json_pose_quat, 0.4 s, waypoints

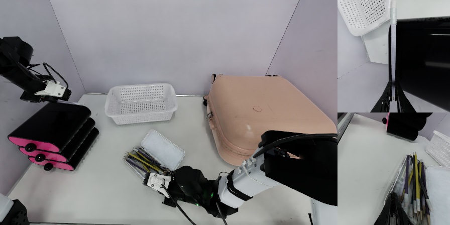R 171 52 26, 37 80 -48, 92 -24 31, 0. L 398 455 226, 40 -5 -92, -91 10 -40, 5. Camera -88 6 601, 75 0 -66, 2 -100 2
{"right": {"position": [0.171, 0.052, 0.026], "rotation": [0.196, -0.630, -0.584, -0.473], "gripper": 0.000}, "left": {"position": [0.398, 0.455, 0.226], "rotation": [0.134, -0.652, 0.730, -0.155], "gripper": 0.005}}

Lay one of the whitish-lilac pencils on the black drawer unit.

{"right": {"position": [0.171, 0.051, 0.023], "rotation": [0.193, -0.632, -0.590, -0.464]}, "left": {"position": [0.398, 0.457, 0.225], "rotation": [0.130, -0.656, 0.728, -0.152], "gripper": 0.000}}
